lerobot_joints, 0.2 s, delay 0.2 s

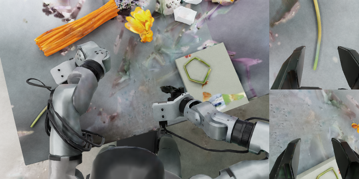R joints -86 -80 95 -40 30 26 12, 239 -79 98, 34 49 -80, 88 14 45, 42. L joints -110 21 -145 40 106 -58 55, 291 196 58, -23 38 -90, 86 51 0, 46. Camera 151 1 871, 13 1 -99, 4 -100 -1
{"right_j1.pos": -85.7, "right_j2.pos": -80.1, "right_j3.pos": 94.6, "right_j4.pos": -40.5, "right_j5.pos": 29.7, "right_j6.pos": 25.5, "right_j7.pos": 11.7, "right_grip.pos": 52, "left_j1.pos": -110.0, "left_j2.pos": 21.1, "left_j3.pos": -144.7, "left_j4.pos": 40.3, "left_j5.pos": 106.3, "left_j6.pos": -58.2, "left_j7.pos": 55.4, "left_grip.pos": 56}

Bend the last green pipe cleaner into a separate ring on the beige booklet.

{"right_j1.pos": -85.7, "right_j2.pos": -80.1, "right_j3.pos": 94.6, "right_j4.pos": -40.5, "right_j5.pos": 29.7, "right_j6.pos": 25.5, "right_j7.pos": 11.7, "right_grip.pos": 54, "left_j1.pos": -108.5, "left_j2.pos": 22.8, "left_j3.pos": -143.9, "left_j4.pos": 38.7, "left_j5.pos": 105.5, "left_j6.pos": -57.5, "left_j7.pos": 52.0, "left_grip.pos": 57}
